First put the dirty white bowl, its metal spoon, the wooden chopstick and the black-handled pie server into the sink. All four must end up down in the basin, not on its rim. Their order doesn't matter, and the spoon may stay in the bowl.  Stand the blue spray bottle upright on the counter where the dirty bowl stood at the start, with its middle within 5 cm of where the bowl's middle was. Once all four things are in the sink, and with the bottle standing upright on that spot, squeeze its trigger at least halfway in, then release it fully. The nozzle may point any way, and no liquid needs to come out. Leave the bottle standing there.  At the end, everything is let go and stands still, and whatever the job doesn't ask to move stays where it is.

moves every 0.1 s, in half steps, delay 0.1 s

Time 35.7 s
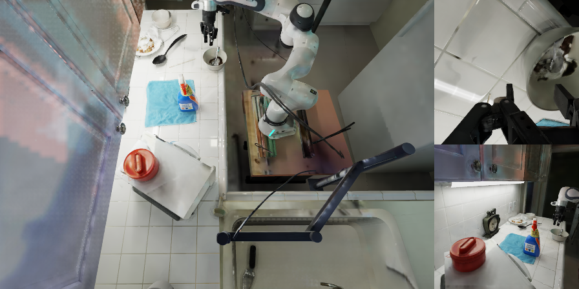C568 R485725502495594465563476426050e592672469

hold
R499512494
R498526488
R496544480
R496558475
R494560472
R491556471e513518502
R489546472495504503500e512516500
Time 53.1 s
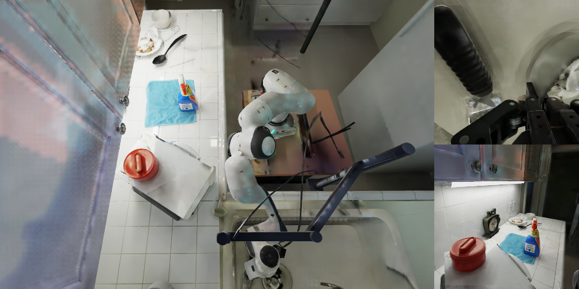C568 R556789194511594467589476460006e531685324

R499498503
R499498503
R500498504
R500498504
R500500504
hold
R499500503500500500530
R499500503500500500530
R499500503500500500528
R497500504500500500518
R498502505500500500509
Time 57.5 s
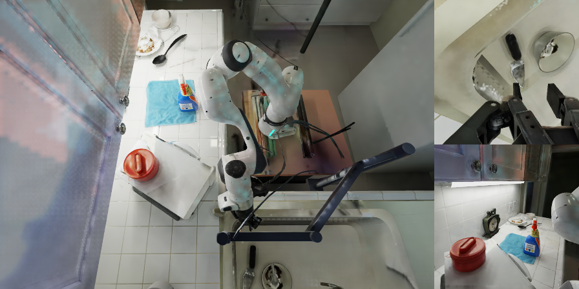C568 R531732250519584450579457457036e508648395

R473478635526506511500
R472478636526506511500
R469478635525508509500
R469478635525508509500
R468478634523510508500
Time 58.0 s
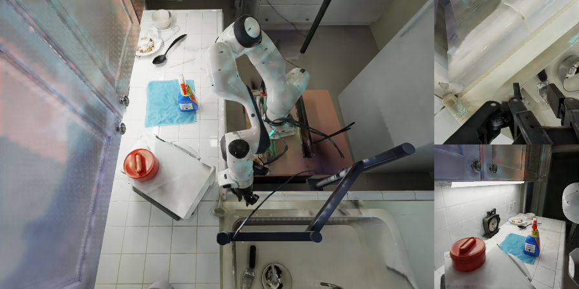C568 R528730275513592463578467447036e517641414

R470476633522510506500
R470476633521512505500
R473474633520512503500
R471470639516512500500
R472466645515514499500
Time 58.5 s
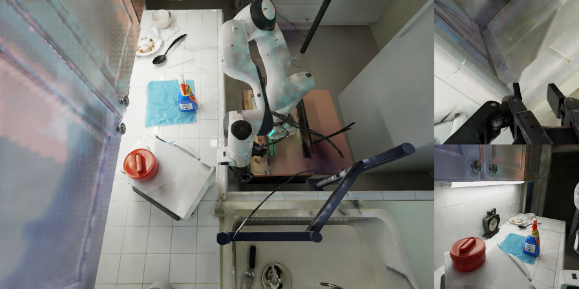C568 R524730302506597478573481435036e531639433

R470464658512516498500
R469462665512518498500
R468462670510520497500
R469464672510520497500
R467464673507520496500
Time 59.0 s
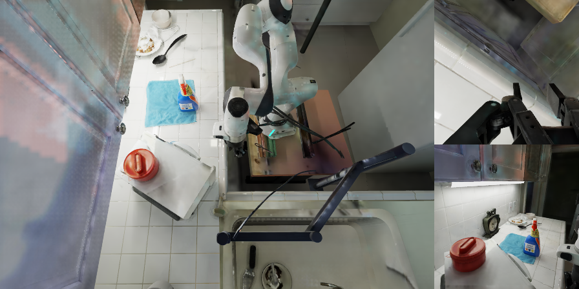C568 R517729334502600492563492423036e552645453

R467466673505520497500
R463468675504520498500
R458470678503518501500
R451472682502516504500
R444476685502514504500
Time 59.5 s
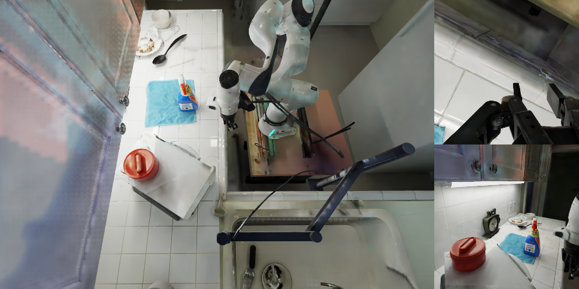C568 R511727369503600500549498413036e580656465

R436478688500510504500
R428482690499508503500
R422486691496506502500e564526492
R416490692496504500500e539514492
R408492691
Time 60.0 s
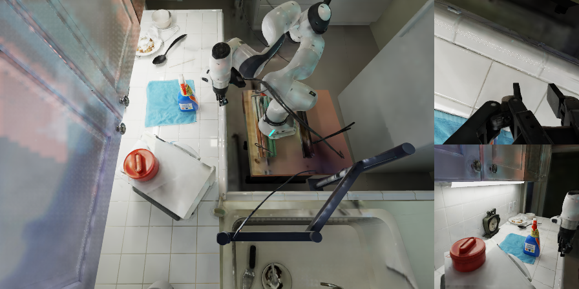C568 R501727403499600503540504409036e602665465

R404494691495500498500
R397496688
R391498685
R386500679498496496500
R378500673500494496500
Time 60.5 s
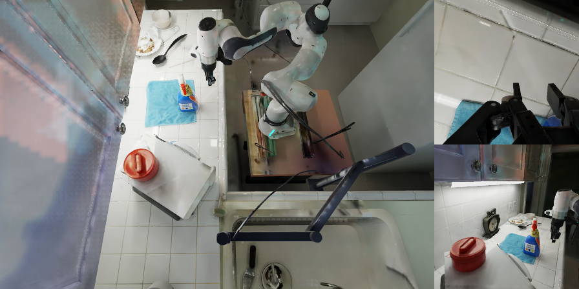C568 R485728436497600501537502407036e602668465

R373502667502494495500
R371502664501494493500
R375504655502494492500
R380504647503494494500
R393506634503494494500
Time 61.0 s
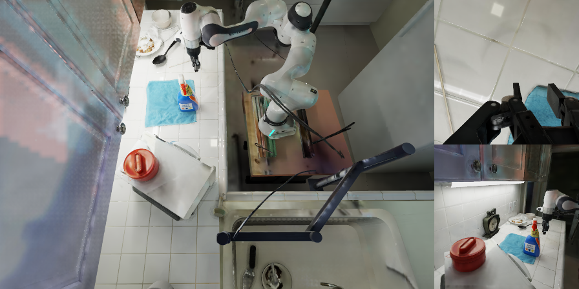C568 R465732463498600500538501407036e586670469

R402508622503494494500
R414512606503494494500
R424518594502494495500
R437524577502496495500
R446530564500496496500
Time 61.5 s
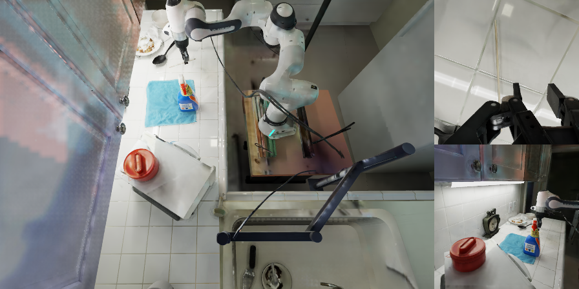C568 R449736480499600501539501408036e569672469

R458532548
R466534534497494499500
R481516524497496499500
R493502517
R497496515
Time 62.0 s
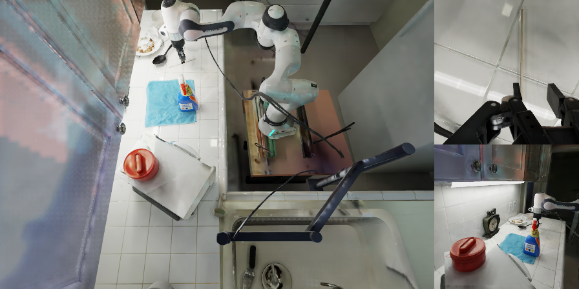C568 R444741486501600501539501408036e562673469

R496496514
R497496511
R497496511
R497496511
R497496511
R497496511
R496496509
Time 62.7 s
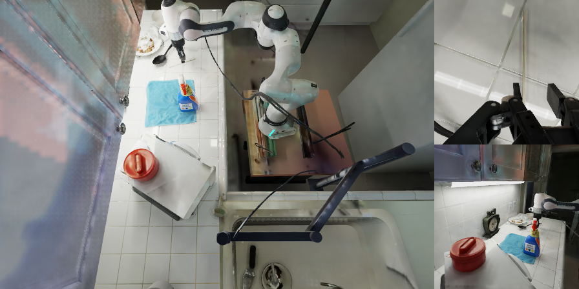C568 R444741487501600501539501408036e562673469

R496496505
R496498497
R496500493
R496500493
R496500493
R496500493
R496500493
R496500493
R497500495
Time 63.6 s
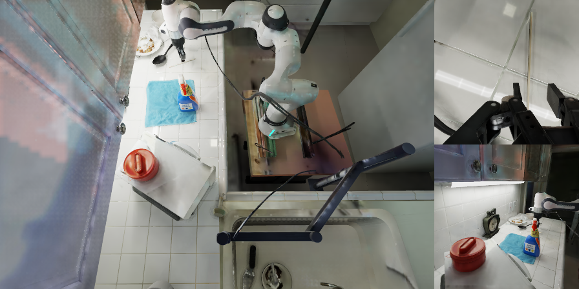C568 R444740488500600501540500408036e562673469

hold
hold
R504502503
R504502503
R504500503
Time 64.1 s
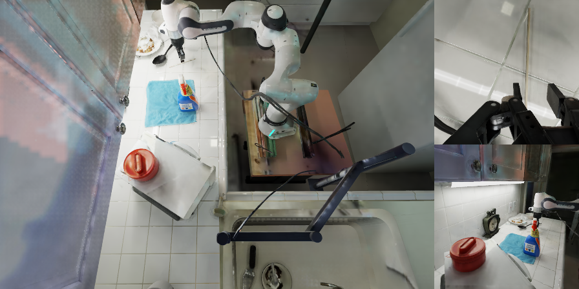C568 R443740487500600499540499408036e561673468

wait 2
R502514504
R500528504502502499500
R498538505
R497544504
R495540503
R494538501
R491532500
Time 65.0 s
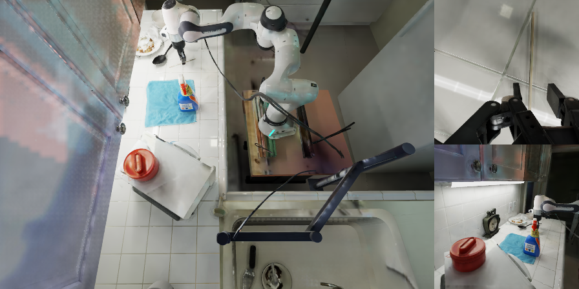C568 R444747488502600499540498408036e561674469

R491530500
R490522499
R490518499e501510502
R490518499e501510502
R492518498
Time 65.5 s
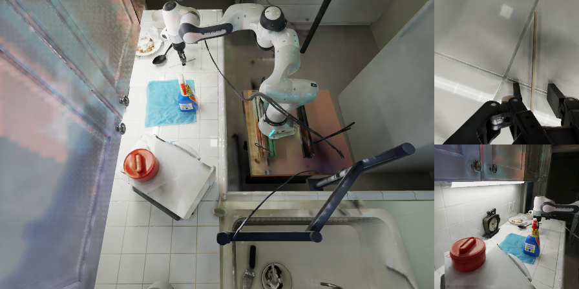C568 R444748488502600499540498408036e561674469

R495518498501502502465
R496518497501502502465
R496518497501500502468
R499520494503500501478
R500520491502500499487
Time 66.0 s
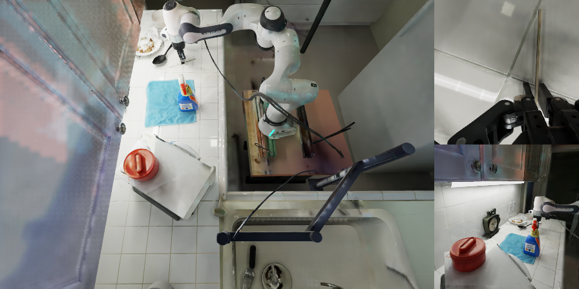C568 R443748489500600499539499408009e561674469

R500520491
R500520491
R500520491
R500520491
R500520491
R500520491
R500520491
R500520491
R500520491
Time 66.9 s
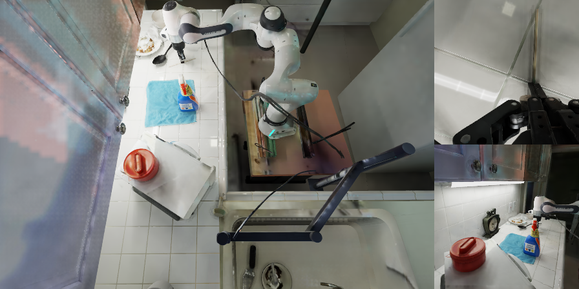C568 R443748489501600500539500408002e561674468

R502520492
R502520492
R502520492
R502520492
R502520492
R502508492
R502498492
R503478494
R506458494
R512436498
R520414503
R525406509
R530408513
R525440509
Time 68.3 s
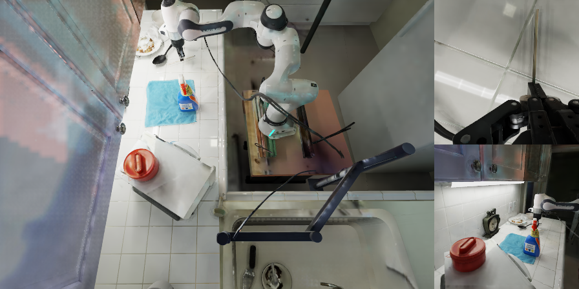C568 R444741489501600501540500408002e561672468

R516470500
R511484496
R511488494
R509486495
R507484496
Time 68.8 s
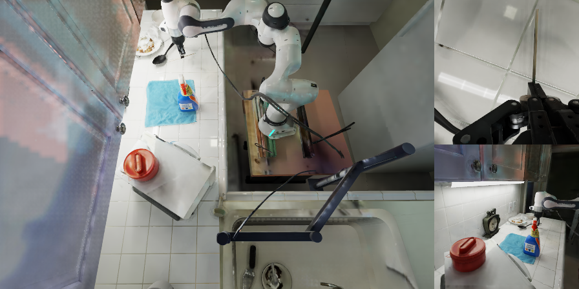C568 R445738490501600501539501408002e562669468

R508484498
R508484498
R508484498
R508484498
R508484498
R506484499
R504486500
R502492499
R501496497
hold
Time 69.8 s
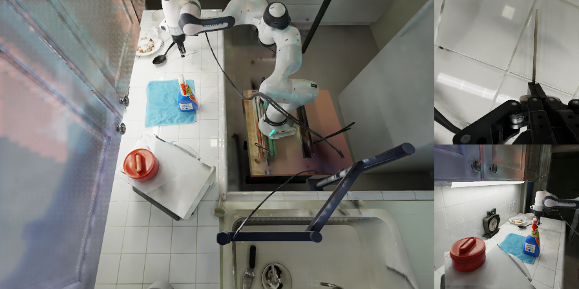C568 R446736490501600500539500408002e563669468

hold
R516498484
R532498471499496498498
R553500455498496496498
R567500443499496494498
R583500430499496494498
R592498418500496491498
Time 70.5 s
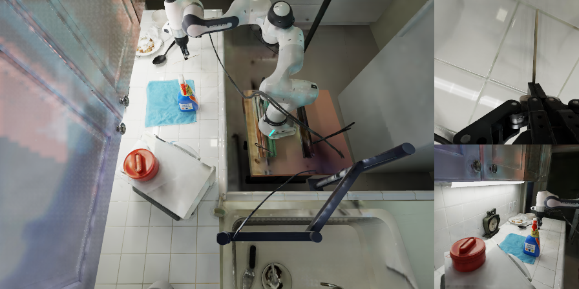C568 R453737483504600498542497409002e568669469

R605498404501496490498
R613496393501494490498
R622496381503494489498
R626494372503492489498
R629494364503492489498
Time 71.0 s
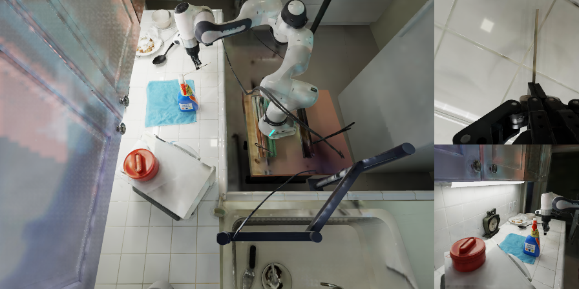C568 R472737464512599495547490412002e583667469

R627494360503492489498
R619492355502492492498
R613492352502492492498
R604490348502492495498
R596490343501490497498
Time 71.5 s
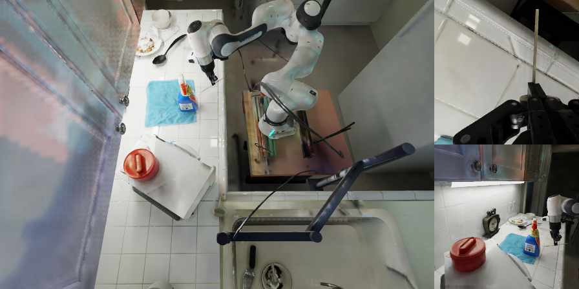C568 R495737435522597494553483417002e596665466

R585488338499490498498e530490488
R577486333496490502498e515494494
R562484325496490505498
R550484320493490508498
R538482315490488510498
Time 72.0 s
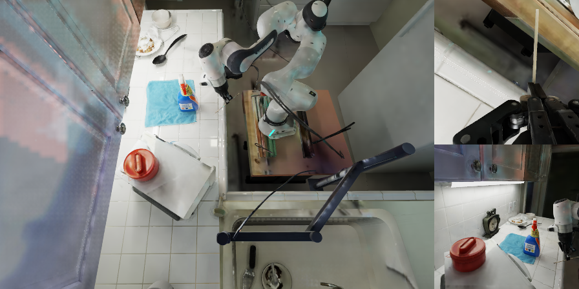C568 R514737403529596493559477423002e598663465

R530480308488486511498
R523478308484486513498
R517474306483484514498
R512470309481484515498
R511468312480484513498
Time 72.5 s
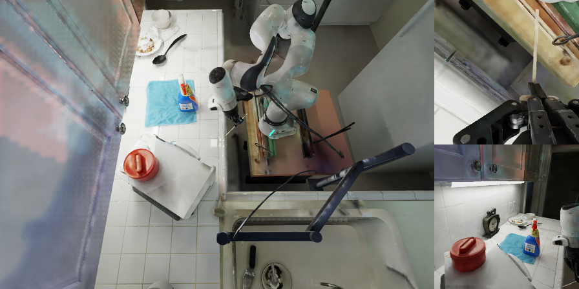C568 R525736368528595489568472432002e583662467

R508466314478482514498e334486476
R504466315479482516498e332476459
R501468317477482517498
R493472319477484517498
R481476323479486516498
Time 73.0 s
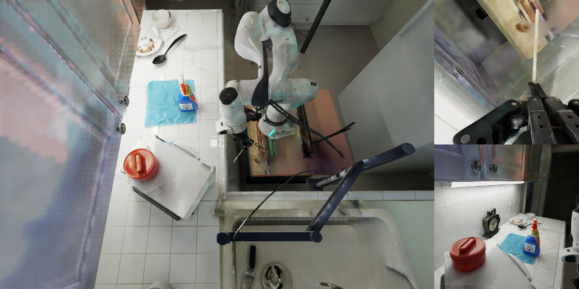C568 R532731334525594479578467447002e554660462

R476478326479486516498
R473480333481488515498
R474480339480490513498
R472482344482494512498
R474482348482496512498
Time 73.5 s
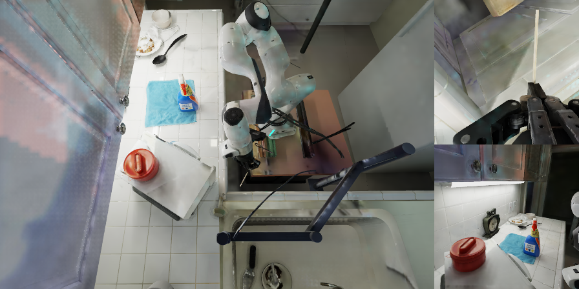C568 R535728306525592470584464460002e529654445

R475484345482496510498
R476484340481498508498
R477486333481498506498
R479488327479500507498
R479494327479502507498
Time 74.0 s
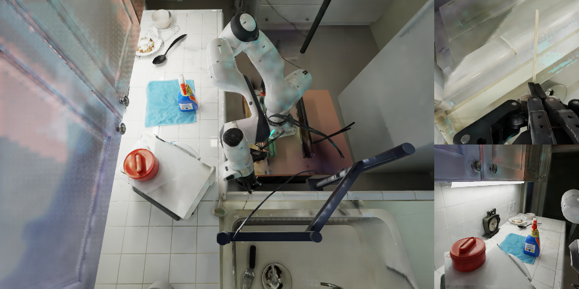C568 R536727281527589462585460467002e515650424

R480496329479504507498
R479502336480504504498
R479504341480506504498
R478510348480508504498
R479516352481510506498
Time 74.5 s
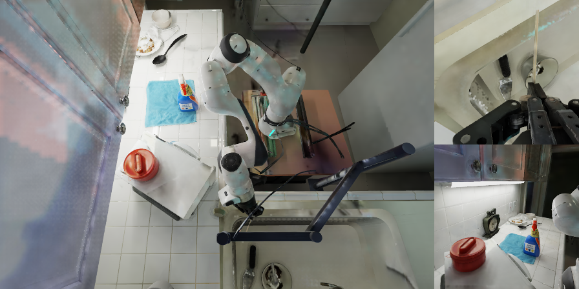C568 R536729255529584454585455472002e506652400

R484526358481510506498
R488532361482510505498
R496546368486508508498
R504556373490508508498
R515570385496506509498
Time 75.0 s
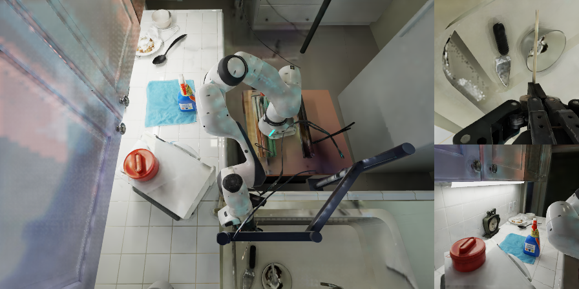C568 R534737234525581447585455471002e505656380

R522580394501504511498
R533594409509498516498
R538606420515496519498
R542610434523492522498
R545610444529490523498
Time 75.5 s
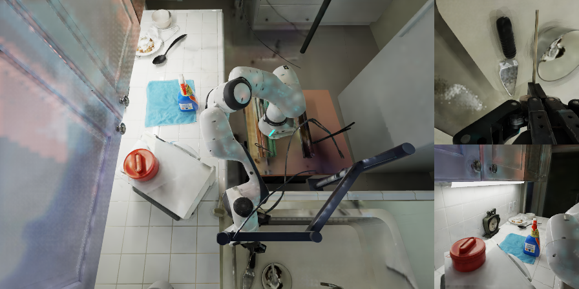C568 R539754220518586453588465469002e508660359

R545606453529490523498
R544604460529488520498
R544606467528486519498
R544610472530486518498
R541608475526486515498
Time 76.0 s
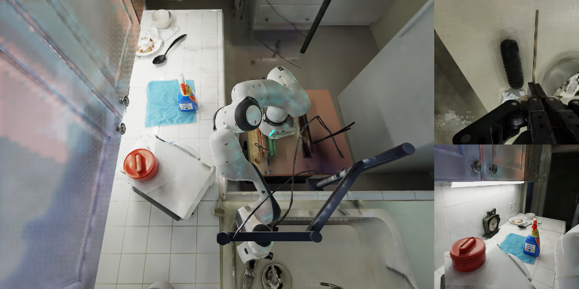C568 R547772216509596473594483470002e517667341

R540604478525486512498
R533594482520488507498
R528586485516490505498
R520574487511494503498
R518566490508494502498
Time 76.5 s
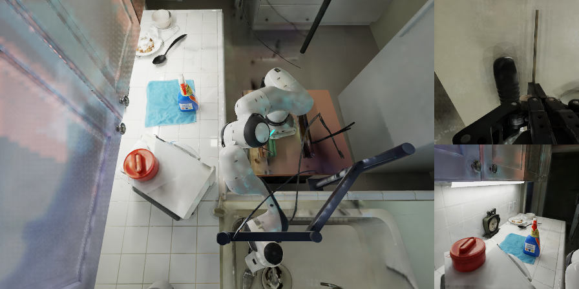C568 R552787214503599487597494475002e524675330

R516558491508496502498
R515554494506496503498
R517548493504496503498
R517546493
R509526488
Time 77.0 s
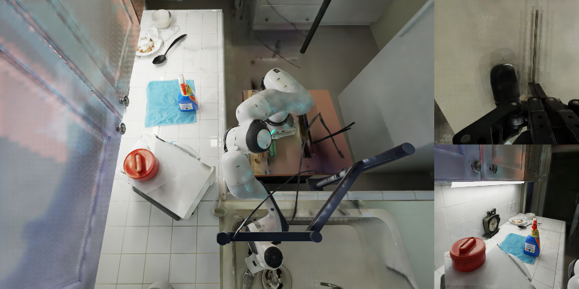C568 R553793214503599490597495476002e526680327

R502508483496498502498
R503504485
R508506489
R514510492
R518510495
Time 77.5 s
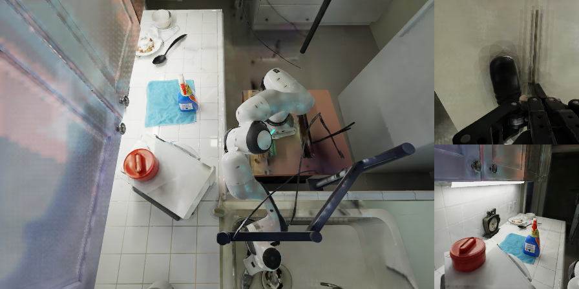C568 R551793212502599489597495475002e527681327

R518510495
R516510496
R513510495
R511510496
R511510496
R511510496
R511510496
R511510496
R511510496
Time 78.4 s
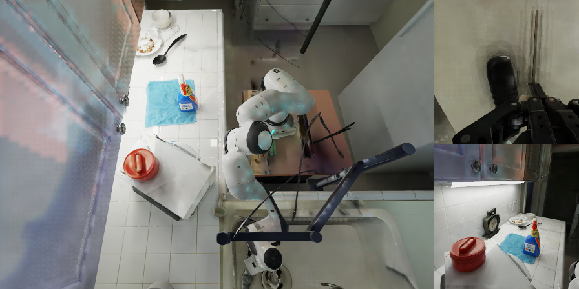C568 R552793212502599489597495476002e527681327

R510510497
R505510497
R501506497
R496504497
R496500497
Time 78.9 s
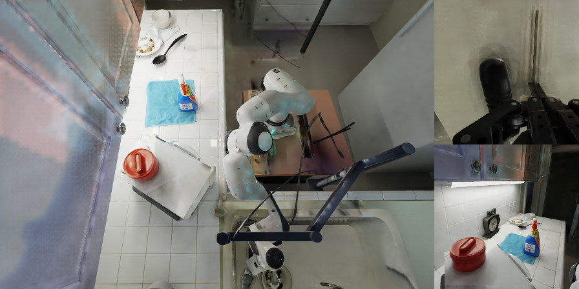C568 R554795212502599489597496478002e528682326

R496500497
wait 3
R497500499500502500518
R497500499500502500518
R500498500500502500516
R500500500500502500507
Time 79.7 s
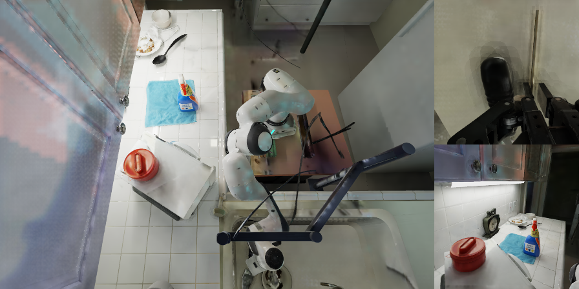C568 R553795212502599489597496477017e528682326

hold
hold
hold
hold
hold
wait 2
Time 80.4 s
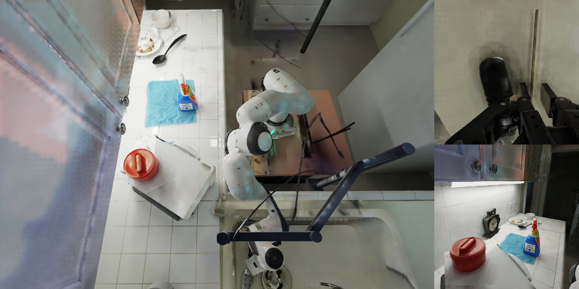C568 R553795212502599489597495477020e528682326

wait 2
R499482503
R499464503499498498500
R496440509494498497500
R491420516491496496500
R487404530487492493500
